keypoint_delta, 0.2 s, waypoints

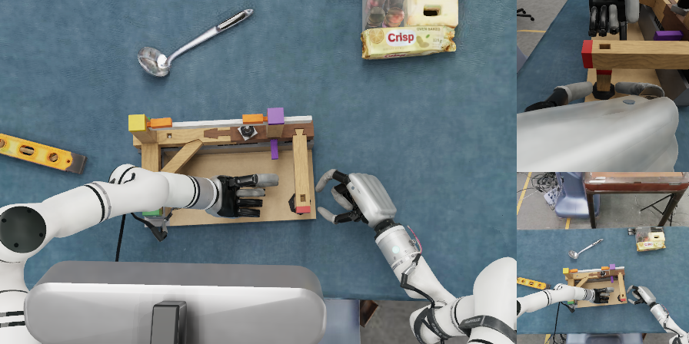R 122 1069 110, -87 49 -4, -5 -1 100, 30, tips 4 98 118, -9 125 147, -17 78 93, -35 75 87, -51 83 81. L 30 1046 145, 93 3 36, -3 100 -1, 35, tips -1 88 123, 19 120 151, 18 81 75, 34 84 74, 51 87 68. Camera 1136, 0 99 15, 100 0 0

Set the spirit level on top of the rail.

R504499501501502495501502508t500500500i500500500m500500500r500500500l500500500 L500500500499507500500494500t500500499i500499500m500500500r500500500l500500500
